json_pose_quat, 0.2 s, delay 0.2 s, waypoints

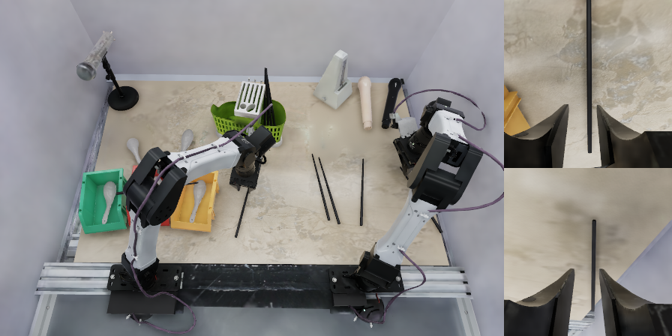R 339 -495 51, 5 0 -100, 31 -95 2, 28. L 272 34 48, 20 -5 -98, -24 -97 0, 28. Camera -152 11 975, 47 0 -88, 1 -100 0
{"right": {"position": [0.339, -0.495, 0.051], "rotation": [0.005, 0.987, 0.159, 0.027], "gripper": 0.028}, "left": {"position": [0.272, 0.034, 0.048], "rotation": [0.014, 0.987, -0.119, 0.103], "gripper": 0.028}}

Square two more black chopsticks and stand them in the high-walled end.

{"right": {"position": [0.339, -0.503, 0.023], "rotation": [0.002, 0.986, 0.169, 0.004], "gripper": 0.029}, "left": {"position": [0.275, 0.026, 0.026], "rotation": [0.014, 0.989, -0.118, 0.085]}}
